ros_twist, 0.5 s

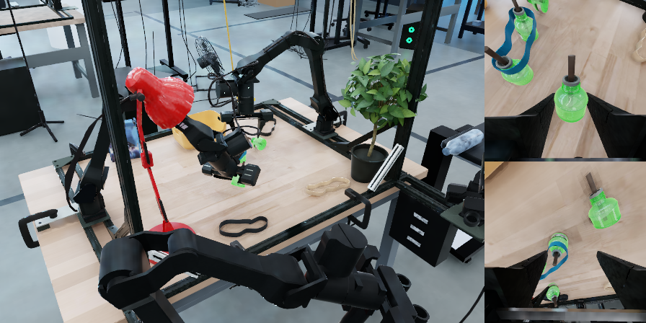R 50 -120 88, -19 11 -98, -43 -90 -2, 78. L -123 28 50, 19 -57 -80, -89 -44 10, 46. Camera -1011 598 784, 71 -46 -53, -55 -83 -1

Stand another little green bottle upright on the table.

right_twist: {linear: {x: 0.023, y: -0.051, z: -0.010}, angular: {x: 0.11, y: 0.10, z: 0.43}}
right_gripper: {position: 0.080}
left_twist: {linear: {x: 0.011, y: -0.055, z: 0.001}, angular: {x: -0.48, y: -0.25, z: -0.12}}
left_gripper: {position: 0.035}
